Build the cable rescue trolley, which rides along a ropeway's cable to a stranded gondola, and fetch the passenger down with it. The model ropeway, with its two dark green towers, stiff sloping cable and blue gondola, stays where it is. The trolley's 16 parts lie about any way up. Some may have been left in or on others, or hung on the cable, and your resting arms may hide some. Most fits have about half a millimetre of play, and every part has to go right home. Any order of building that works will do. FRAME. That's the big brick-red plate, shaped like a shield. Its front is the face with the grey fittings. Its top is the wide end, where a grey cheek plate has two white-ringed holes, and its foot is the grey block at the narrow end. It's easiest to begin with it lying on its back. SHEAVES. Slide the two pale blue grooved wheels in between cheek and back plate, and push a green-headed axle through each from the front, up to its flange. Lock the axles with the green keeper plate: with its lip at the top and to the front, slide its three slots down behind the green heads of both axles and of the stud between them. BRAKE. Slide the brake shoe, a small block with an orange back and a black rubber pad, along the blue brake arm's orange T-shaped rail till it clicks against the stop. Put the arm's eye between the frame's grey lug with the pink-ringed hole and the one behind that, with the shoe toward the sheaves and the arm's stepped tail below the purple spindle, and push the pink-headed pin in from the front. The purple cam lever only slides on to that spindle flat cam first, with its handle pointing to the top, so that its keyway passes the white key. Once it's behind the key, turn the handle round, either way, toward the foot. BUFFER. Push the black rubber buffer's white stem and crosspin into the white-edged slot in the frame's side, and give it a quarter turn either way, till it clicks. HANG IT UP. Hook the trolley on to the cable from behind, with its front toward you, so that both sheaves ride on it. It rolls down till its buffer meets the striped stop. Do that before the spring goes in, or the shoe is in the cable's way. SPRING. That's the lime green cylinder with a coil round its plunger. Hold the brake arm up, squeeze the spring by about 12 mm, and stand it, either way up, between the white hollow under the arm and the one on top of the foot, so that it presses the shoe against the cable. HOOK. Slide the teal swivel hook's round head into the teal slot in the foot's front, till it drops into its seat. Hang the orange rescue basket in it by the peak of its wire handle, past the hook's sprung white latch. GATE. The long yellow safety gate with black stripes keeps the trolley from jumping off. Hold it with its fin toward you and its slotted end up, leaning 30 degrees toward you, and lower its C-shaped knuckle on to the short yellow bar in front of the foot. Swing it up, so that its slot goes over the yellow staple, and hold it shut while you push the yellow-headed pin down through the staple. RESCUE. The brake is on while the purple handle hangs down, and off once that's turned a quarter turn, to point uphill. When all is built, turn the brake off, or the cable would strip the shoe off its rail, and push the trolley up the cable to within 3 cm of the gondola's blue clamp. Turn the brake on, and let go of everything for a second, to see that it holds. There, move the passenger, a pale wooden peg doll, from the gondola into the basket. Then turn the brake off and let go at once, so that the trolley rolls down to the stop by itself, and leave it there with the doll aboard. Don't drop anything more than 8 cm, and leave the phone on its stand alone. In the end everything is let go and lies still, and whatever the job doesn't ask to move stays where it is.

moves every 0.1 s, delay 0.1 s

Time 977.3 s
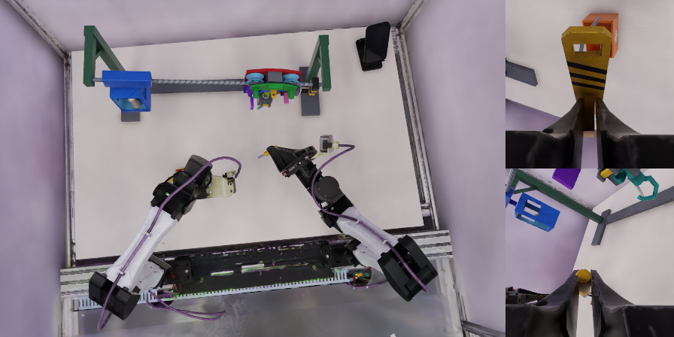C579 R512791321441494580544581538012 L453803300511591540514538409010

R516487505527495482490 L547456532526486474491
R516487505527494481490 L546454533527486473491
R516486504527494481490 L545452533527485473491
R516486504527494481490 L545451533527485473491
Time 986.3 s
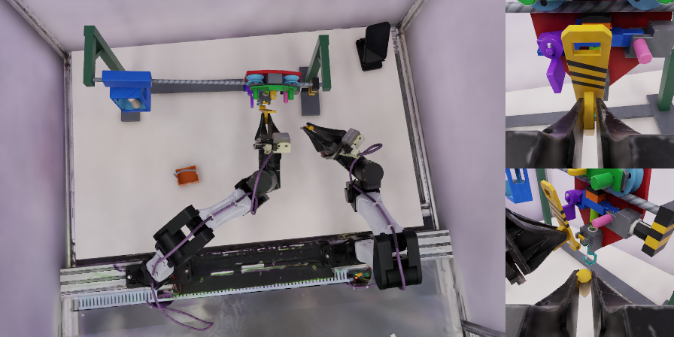C579 R534780331424473560562499579012 L506783341498480598599514505010

L504466494510507490491
L503468494509506491491
L503474496508505493491
L502484497505503496491
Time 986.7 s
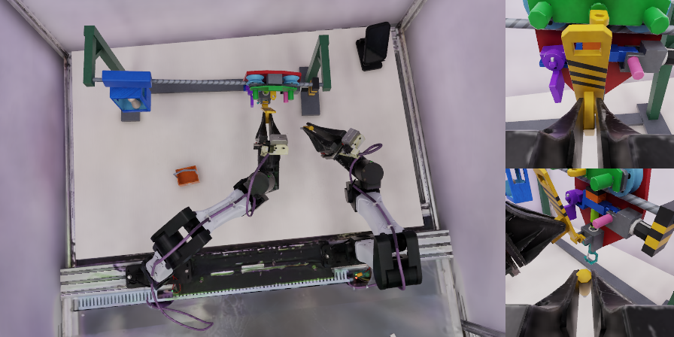C579 R534780331424473560562499579012 L507776340501474597600506500010

L502496499
L502504501
L501506501
L501507501
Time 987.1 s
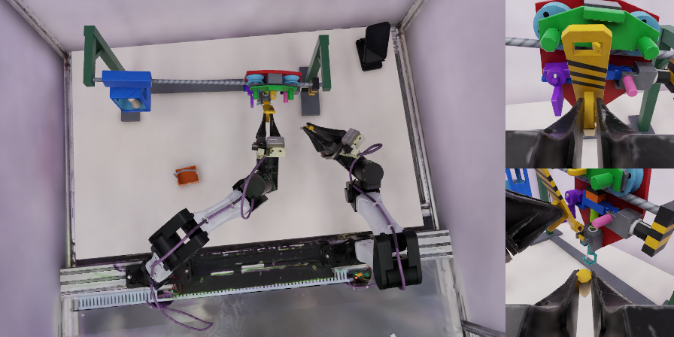C579 R534780331424473560562499579012 L507773339502471596600503499010

L501507501
L501506501
L501506501
L501506501
L501506501
L501506501
L501506501
L501505501
L500505501
L500504501
L500504501
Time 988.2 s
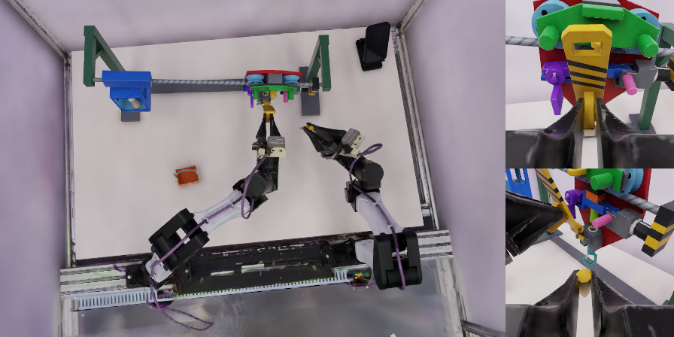C579 R534780331424473560562499579012 L507774339503471596600504499010

L500503501
L500502501
hold
hold
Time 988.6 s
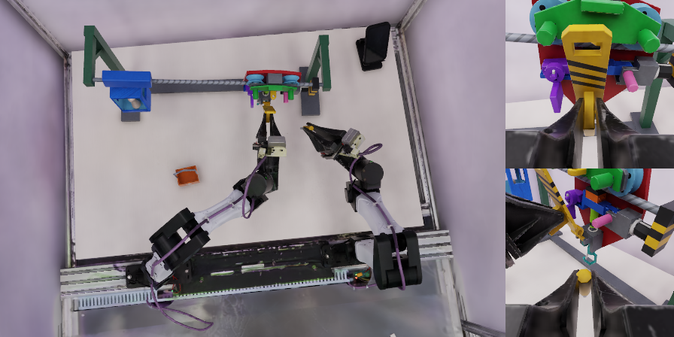C579 R534780331424473560562499579012 L507775340502472596600505499010

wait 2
L499500501502500499491
L498502502503500500491
L498503502505500500491
L498502502507500499491
L497500501508501499491
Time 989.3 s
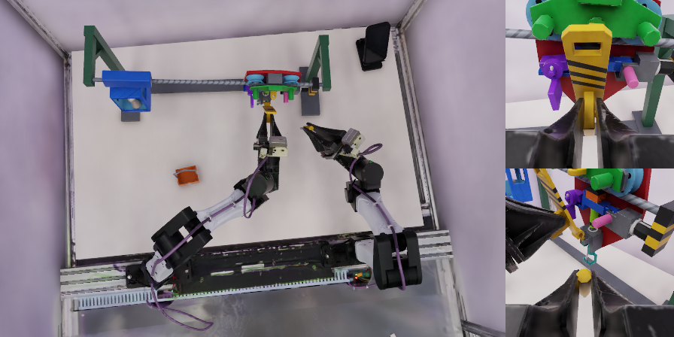C579 R534780331424473560562499579012 L508777340502472596600506500010

L498499501509502499491
L498497500507502499491
L498496499506502499491
L498496499504502499491
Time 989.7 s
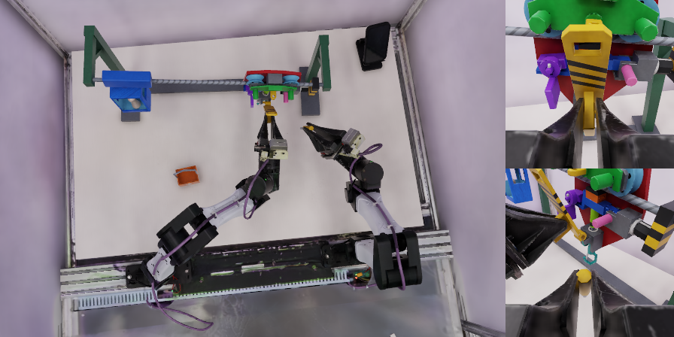C579 R534780331424473560562499579012 L508777340502467594600506500010

L498497499503502499491
L498498500503502500491
L498499500
L498498501
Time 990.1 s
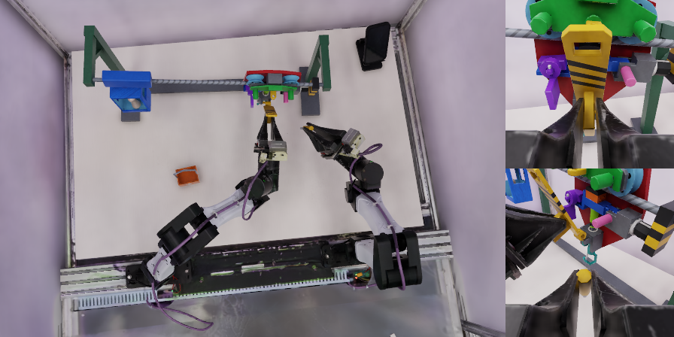C579 R534780331424473560562499579012 L508777340503465594600506499010

L498499502
L498499502
hold
hold
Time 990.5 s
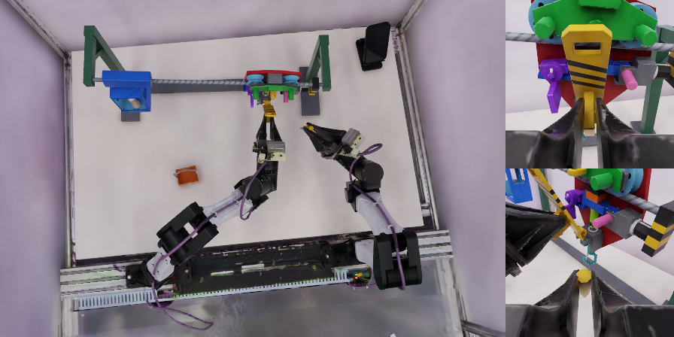C579 R534780331424473560562499579012 L508776340504463593600505498010

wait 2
L500503501
L499504502
L499506503498500500491
L499506503
L499506503
L499507503498500501491
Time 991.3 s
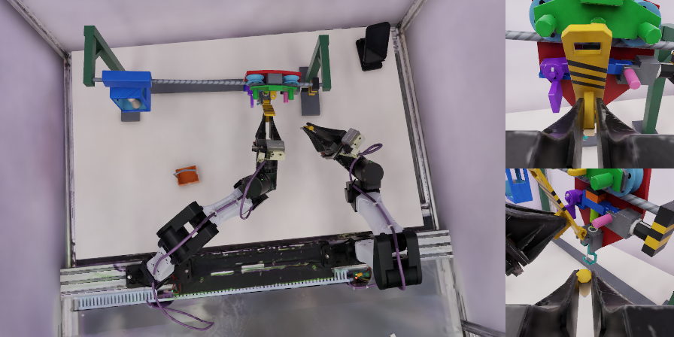C579 R534780331424473560562499579012 L507777341503464593600506499010

L500507502
L500507502
L500506502499500502491
L500507502
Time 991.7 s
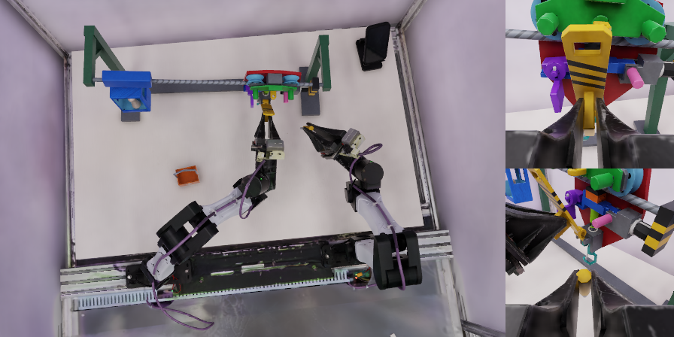C579 R534780331424473560562499579012 L507777341503464593600506499010

L501507502499499503491
L501508502499498504491
L501508503499497504491
L502509503498497504491
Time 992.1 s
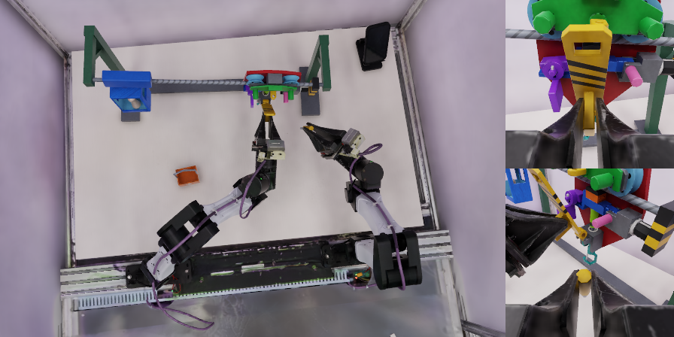C579 R534780331424473560562499579012 L507778341504463593600508499010

L502509504498496505491
L503510504497496505491
L503511504497495505491
L503511504497495505491
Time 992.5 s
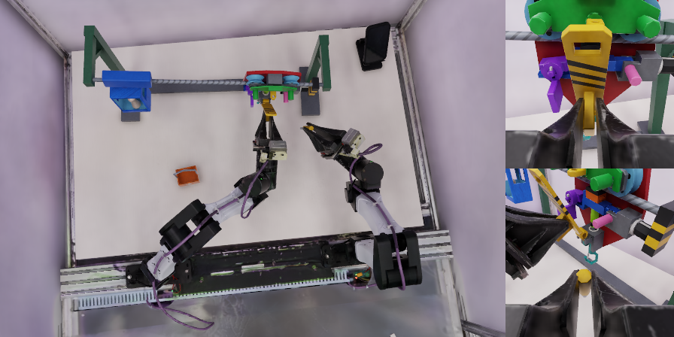C579 R534780331424473560562499579012 L507778341504462592599511500010

L502511504496496504491
L501511503496496503491
L501510503496497502491
L501510502496497502491
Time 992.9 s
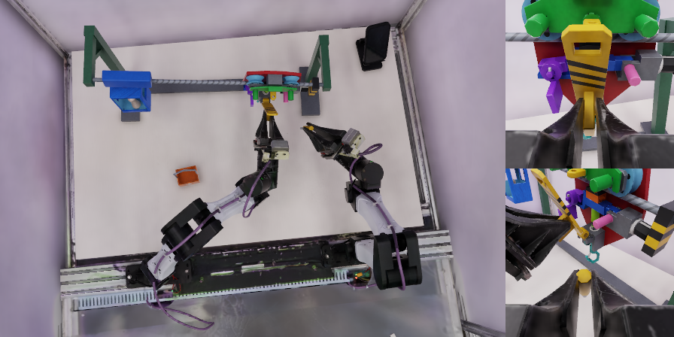C579 R534780331424473560562499579012 L508778342504461592599513501010

L501510503496497502491
L501510502496497502491
L500510503496497502491
L499509502496498502491
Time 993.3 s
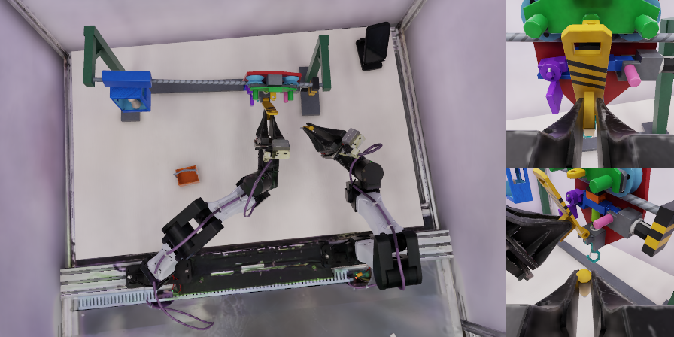C579 R534780331424473560562499579012 L508778342503461592599513502010

L499509502496498502491
L499509501497498502491
L499508501497499502491
L498508501497499502491
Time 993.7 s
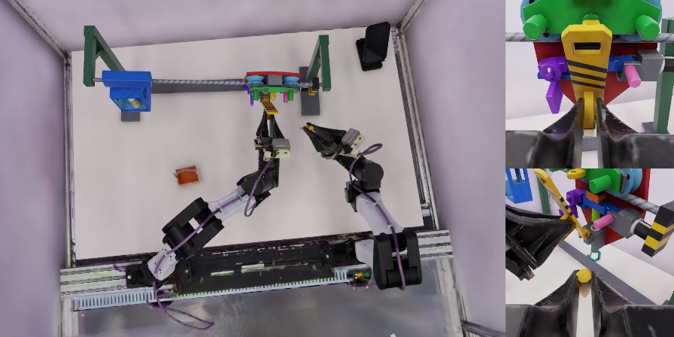C579 R534780331424473560562499579012 L508778343503462592599513502010

L499508501497499502491
L497508501497499502491
L495507502497498502491
L493507502497498502491
L493507501497499502491
L496507500497499502491
L499507499497499502491
L501508499497499502491
L502508499497499502491
L502508500497499502491
L503508501497499502491
L501508501497499502491
L499508501
